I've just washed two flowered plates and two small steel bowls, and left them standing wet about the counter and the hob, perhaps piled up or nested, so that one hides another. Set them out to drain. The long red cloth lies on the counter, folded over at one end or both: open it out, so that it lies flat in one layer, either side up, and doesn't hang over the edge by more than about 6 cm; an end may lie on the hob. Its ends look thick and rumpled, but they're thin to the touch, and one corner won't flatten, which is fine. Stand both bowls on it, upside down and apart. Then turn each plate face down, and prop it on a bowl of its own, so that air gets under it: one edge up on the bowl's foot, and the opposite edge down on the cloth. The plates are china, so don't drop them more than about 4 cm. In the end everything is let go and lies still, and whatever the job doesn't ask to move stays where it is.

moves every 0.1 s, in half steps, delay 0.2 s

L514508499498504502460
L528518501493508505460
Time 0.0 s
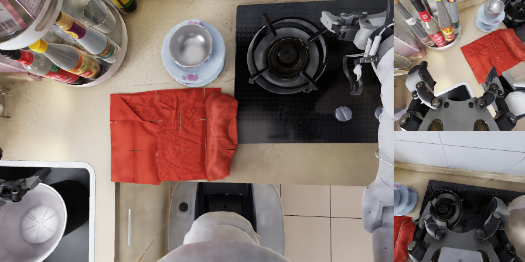C583 R565624313491560579599496514121e591633207 L395611238531557576592502461120e407618132

L562536500483522514460e472456479
L588550501474534522460e445432483
L605558498469548529463
L608556500469556531477
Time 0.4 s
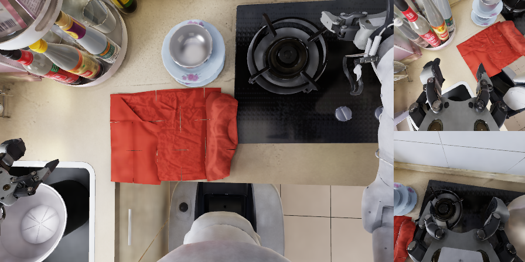C583 R565624313491560579599496514121e591633207 L403615239534564569588505452070e403613132

L610554501473566534492e388402576
L611552499477572534500e387384606
L609554495483578532500
L609552495489582529500
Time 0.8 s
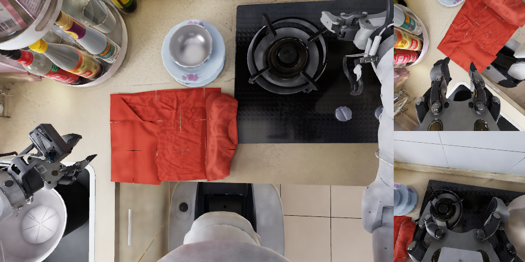C583 R565624313491560579599496514121e591633207 L425626240539583539560510420041e385597143

L597548495496580524500
L585546496502578522500
L579546494508580519500
L579548490515588515500
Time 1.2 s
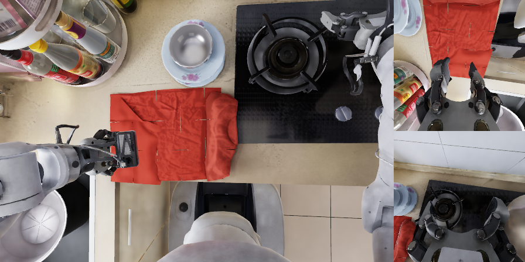C583 R565624313491560579599496514121e591633207 L447636239537592514505513401041e373574172

L578554487519592512500
L576554487523594508500
L570556485526592501500
L564556484529590495500
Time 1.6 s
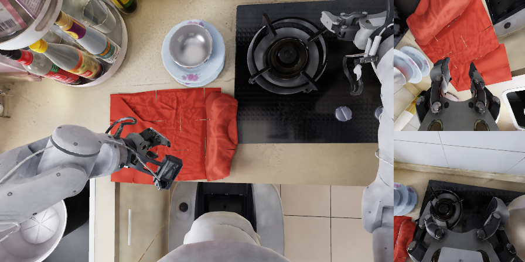C583 R565624313491560579599496514121e591633207 L462645239533594505444524420041e379556200

L552564483529584493500e544500567
L542568484529580491500e544500561
L515560485517554494500
L503548488506528497500
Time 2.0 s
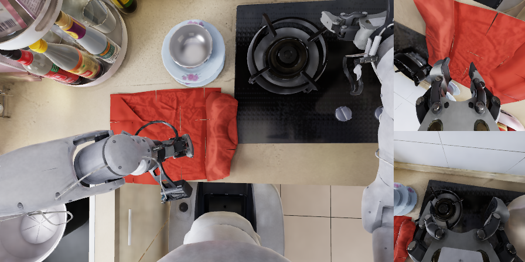C583 R565624313491560579599496514121e591633207 L474657237540591504411540476041e387556215

L498526496504510500500
L499510494
hold
L500502496
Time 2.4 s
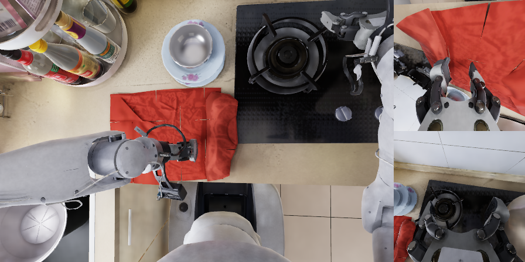C583 R565624313491560579599496514121e591633207 L475664236543590502410543496041e391558220

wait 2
L500504498
L500508498
L500510498
L500508500
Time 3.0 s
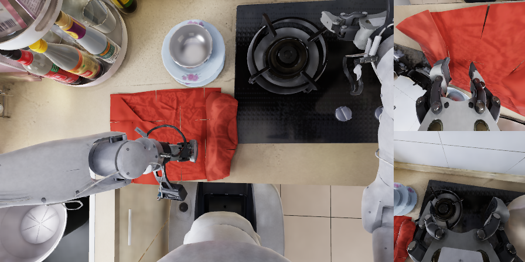C583 R565624313491560579599496514121e591633207 L475665235542591502410543496041e391558220

L500508502
L500508502
L500510502
L500510502
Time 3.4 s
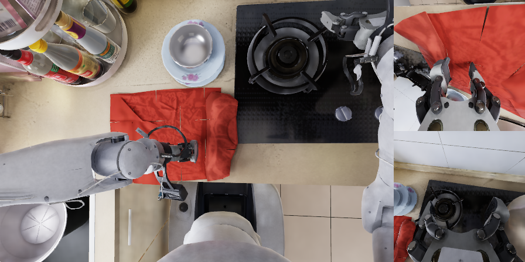C583 R565624313491560579599496514121e591633207 L475667235542591502410542496041e391559221

L500508502
L500508502
L500500500
L500500500
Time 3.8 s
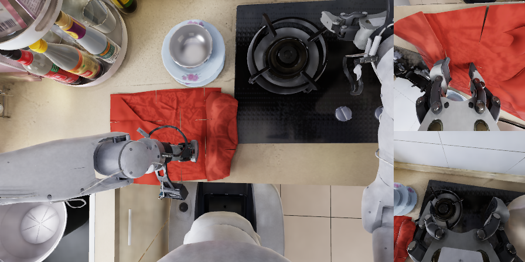C583 R565624313491560579599496514121e591633207 L475668235543590502410543496041e392559222

hold
hold
L500502502500500500460
L500504502500500500460
L500504500500500500473
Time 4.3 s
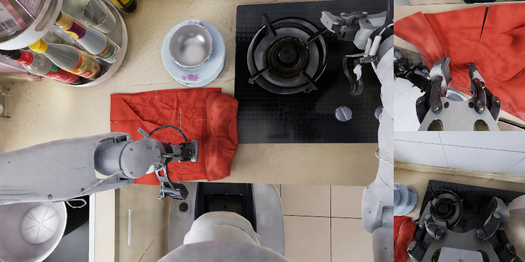C583 R565624313491560579599496514121e591633207 L476668235543590502410543496034e392560222

L500502500500500500493
L500500500500500500494
L500500500500500500494
L500500502500500500494
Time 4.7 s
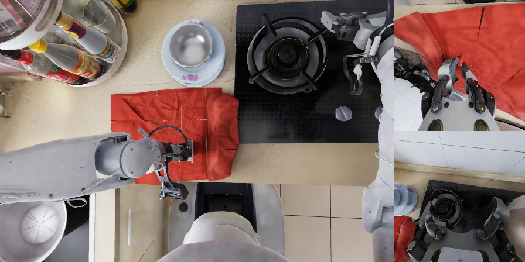C583 R565624313491560579599496514121e591633207 L475669235542591502410542496006e392560222

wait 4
L500484500
L498466500500502502494
L488426501501502508494
Re530486499 L480394502501500512494
Re536482498 L467374507503500512494
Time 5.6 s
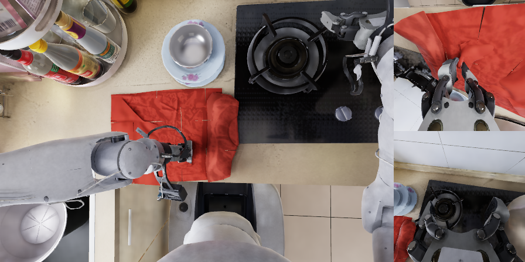C583 R565624313491560579599496514121e592633207 L474664234540592501408540496006e391557220

R506498501 L453372507505500515494
L433378508505500515494
L421388506505500515494e468456390
Re536480498 L403404509505498515494e471474387
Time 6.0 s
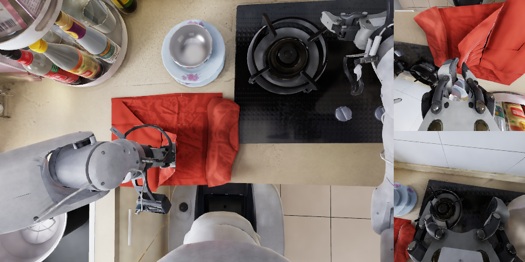C583 R565624313491560579599496514121e595631207 L465641234529596499404529496006e385546206

Re540476498 L391414507504498517494
R506500501 L381432506504498517494
L377444508504498517494
R484504496502498502460 L373460506502498516494e509474410
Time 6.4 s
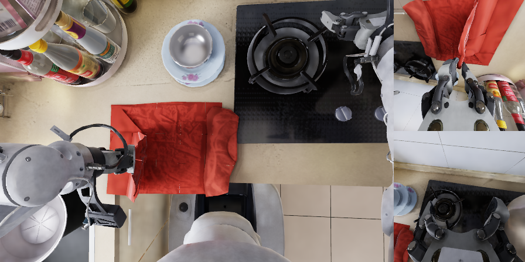C583 R565623313491560579599496514121e599629207 L444623233517598499402517497006e379541184

R470506495502496504460e522488496 L369470505502498516494e532436417
R437512484501490514460e515496489 L357484504502494516495
R418512476502484518460 L357494506501494512495
R395514468488482523460 L361508507499496506495e531460471
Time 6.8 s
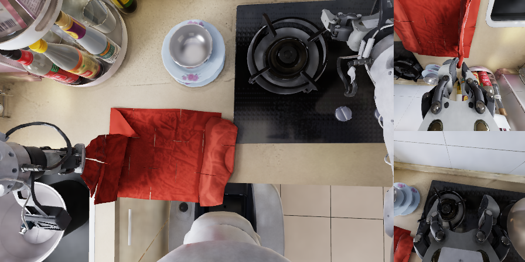C583 R561624312487559580599499517086e599629207 L419616234506600500400506499006e381537168

R381516460471482525474 L361518509e527462491
R384506469460488516490e473464574 L363534509500494500495
R392502475453494507500e479436596 L366546511500494496495
R395498486452496495500 L378562512499496492495
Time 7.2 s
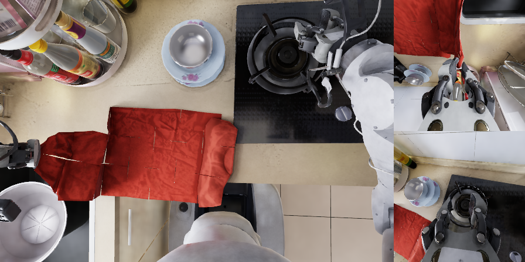C583 R540627305469565569595517526042e595628211 L391618236502600501400502499006e385531163

R393500488451498491500 L386574515499498488495e471540547
R403508501460498482500 L400592514500498484495e467558553
R401512508468496479500 L405604509498496482495
R399528510479490484500 L425618507498496478495
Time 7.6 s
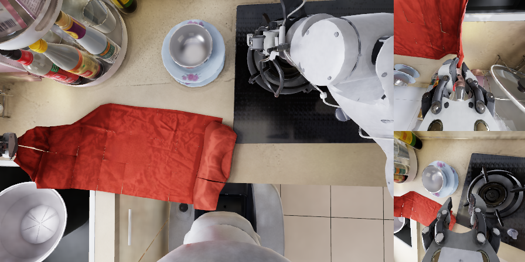C583 R516627300468585541594525522041e590609231 L367630240509600502400509498006e380540169

R410538517493490487500 L439622506499496474495
R446544515499494492500e452478515 L463600504500498478495
R500500500500500500500 L500500500500500500495
R500500500500500500500 L500500500
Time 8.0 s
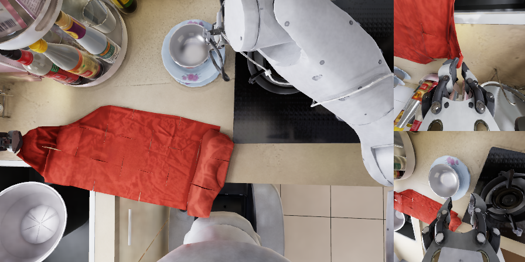C583 R497632302474592528594518527041e575596242 L353649241522598500403522498005e372560176

R496506504 L508506499
R494516497 L504500500
R510508503
R512508503e500510496
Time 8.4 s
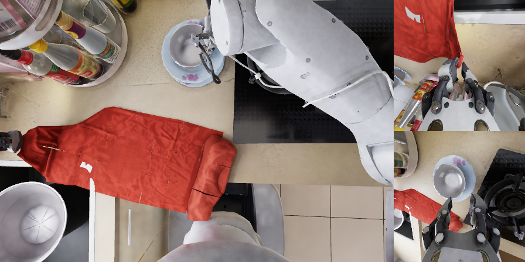C583 R494632301473592528594518530041e573594243 L353649241522598500402522498005e372560176

R512508503e500510496
R508508501
R508504503
R508502505
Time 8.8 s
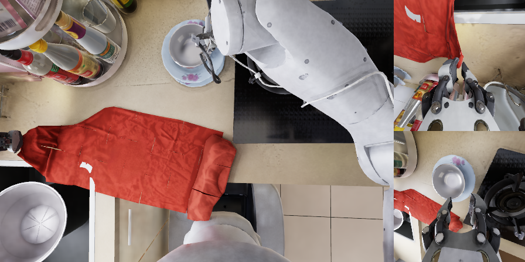C583 R494633301473592528594518529041e572595243 L353649241522598500402522498005e372560176

R504502502
hold
hold
hold
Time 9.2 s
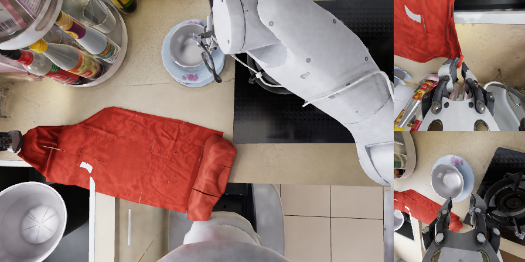C583 R495633302474592528594518528041e573595242 L353649241522598500402522498005e372560176

hold
R501504486496500498500
R503510472493498493500
R505510446484496482500
R509506427475496471500e496402520
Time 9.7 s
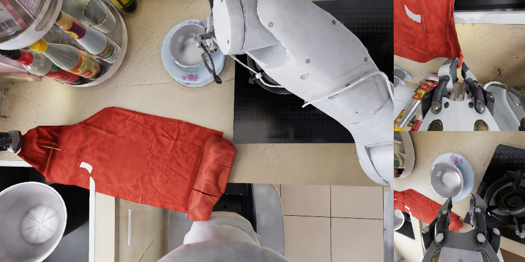C583 R495634300475593526594518528041e573594243 L353649241522598500402522498005e372560176

R514496423471494465500
R519490428472494459500
R520488420474498459500
R518490413478500460500
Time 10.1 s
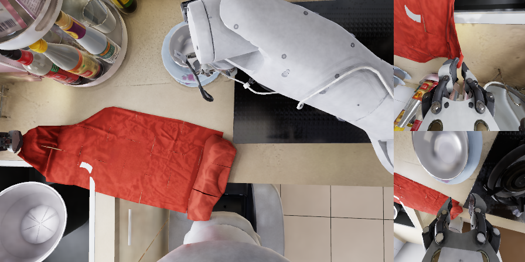C583 R496636283492600504596507529041e570578245 L353649241522598500402522498005e372560176

R519500409483504468500
R516508413492508477500
R511514427495508487500
R513514451503506492500
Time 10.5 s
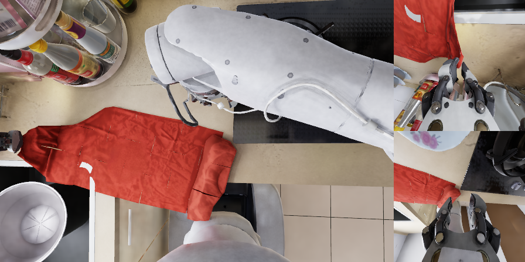C583 R499635264514598486596490526041e560557243 L353649241522598500402522498005e372560176

R514518459507508495500
R515522451506510497500
R513530447508514499500e481442466
R513534445510516501500e489454473
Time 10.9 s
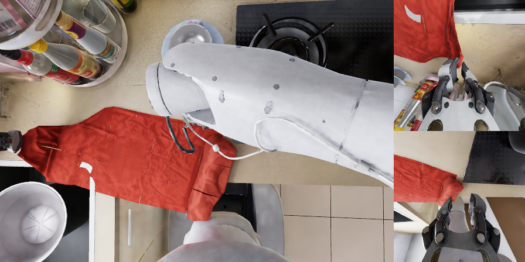C583 R500638251516598485597487519041e556545238 L353649241522598500403522498005e372560176

R515538447512516501500
R513542447510518503500
R510556439507524507500e495488491
R508566435509526509500e472478481
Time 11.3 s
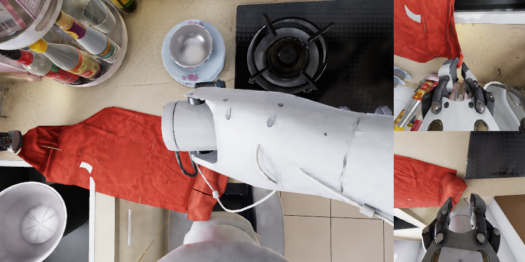C583 R501646241512599490599488506041e555538234 L353649241522598500403522498005e372560176

R520578444514528505500
R517586447512530505500
R516570461506520503500
R512550477502510500500
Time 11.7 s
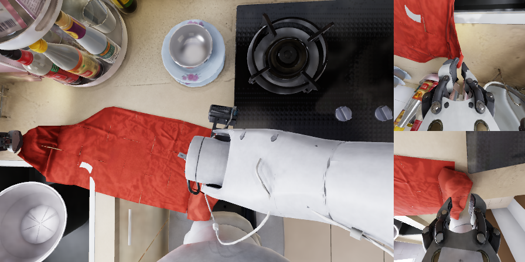C583 R500660230502600497599497484041e552537233 L353649241522598500403522498005e372560176

R505524492e506528517
R505508494e513518513
R500500496
hold
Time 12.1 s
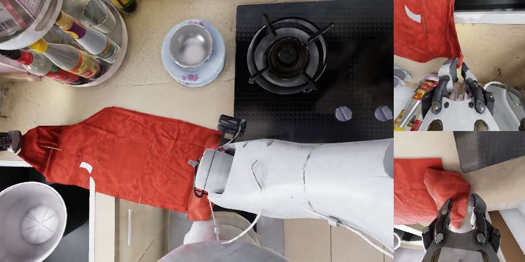C583 R502668226502600499597498477041e549542236 L353649241522598500403522498005e372560176

hold
hold
R500506500
R500512500
R500516500
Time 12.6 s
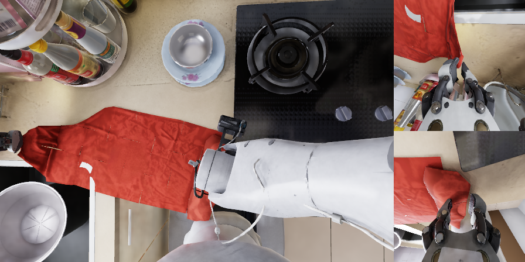C583 R502669226501600498597498476041e551543236 L353649241522598500403522498005e372560176

R502516502e509524513
R500512502e515526515
R500500500
R500500500
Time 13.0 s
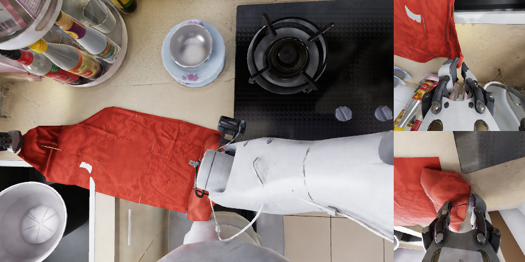C583 R502671226502600499597498477041e551545238 L353649241522598500403522498005e372560176

hold
hold
R502500500500500500460
R502498500500500500460
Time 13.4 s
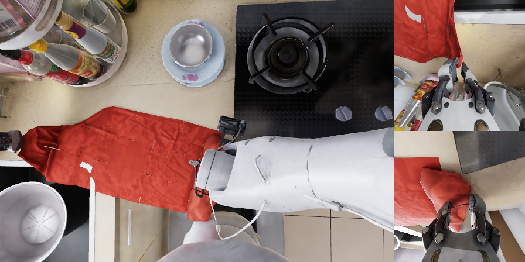C583 R502671226501600499597498477041e552547239 L353649241522598500403522498005e372560176

R502498500500500498472
R500500500500500500490
R500500502500500500492
R500500502500500500492
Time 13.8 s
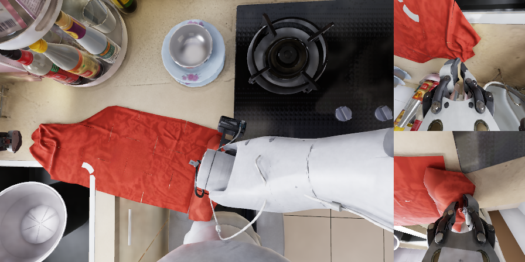C583 R502671226502600498597498477008e552547239 L353649241522598500403522498000e372560176

R500498500500500500492
hold
hold
hold
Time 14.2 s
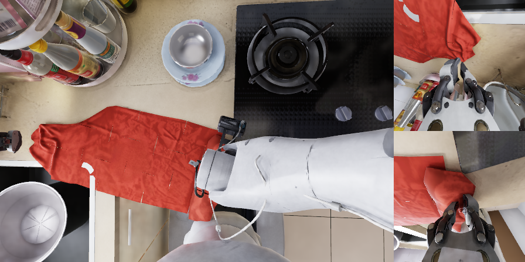C583 R502671226502600499597498477008e552547239 L353649241522598500403522498000e372560176

hold
hold
hold
hold
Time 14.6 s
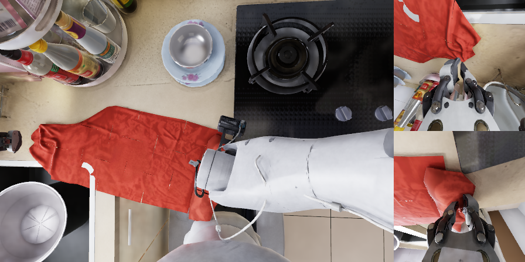C583 R502671226502600499597498477008e552547239 L353649241522598500403522498000e372560176

hold
hold
hold
hold
